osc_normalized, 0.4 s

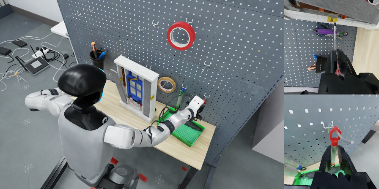R 450 -330 197, 90 -32 -29, -33 -94 1, 14. L 309 231 227, 94 -28 -21, -23 -5 -97, 5. Camera -223 -360 1014, 55 32 -77, 51 -86 0

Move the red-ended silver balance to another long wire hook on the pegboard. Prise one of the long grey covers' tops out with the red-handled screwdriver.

[0.000, 0.000, 0.000, 0.000, 0.000, 0.000, 0.32, -0.032, 0.003, -0.014, -0.083, 0.036, -0.016, 1.00]
